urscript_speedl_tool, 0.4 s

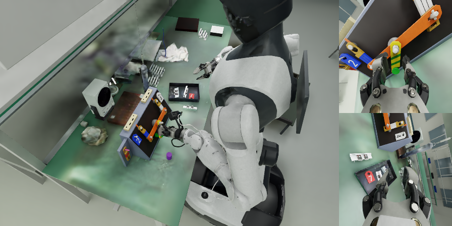R 169 794 922, -85 34 -41, -50 -77 39, 36. L -48 895 591, -80 33 50, 60 52 61, 37. Camera 995, 0 79 62, 100 0 0

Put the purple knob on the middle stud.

speedl(in_tool([0.000, 0.000, 0.000, 0.00, 0.00, 0.00]), a=5) # right
rq_move(178) # right
speedl(in_tool([0.005, 0.002, -0.025, 0.00, 0.00, 0.00]), a=5) # left
rq_move(177) # left
